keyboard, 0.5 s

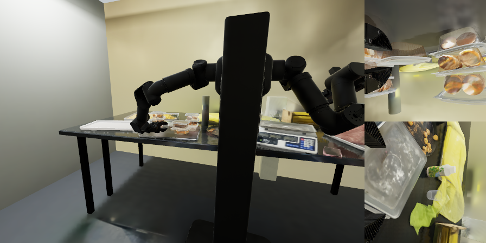R 820 103 1008, -7 57 82, 100 3 6, 105. L -138 329 1338, 50 13 86, 15 -99 6, 29. Camera 391, 0 21 98, 100 -1 0

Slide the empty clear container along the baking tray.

L> d4 f2 w9 k2 l5 x1
